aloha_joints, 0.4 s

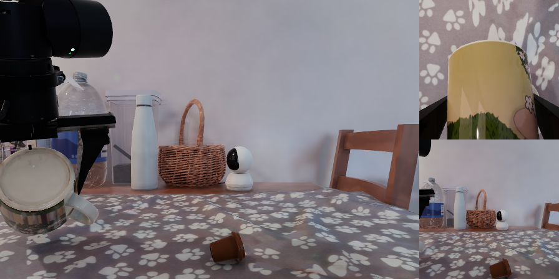R joints -34 84 49 -41 -16 -61, 262 -121 74, 35 8 -93, 47 -88 10, 77. Camera -51 -313 131, 100 0 0, 0 -100 -1
[-0.598, 1.466, 0.863, -0.711, -0.271, -1.072, 0.89]

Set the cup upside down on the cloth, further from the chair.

[-0.437, 1.619, 1.089, -0.955, 0.019, -0.912, 0.41]
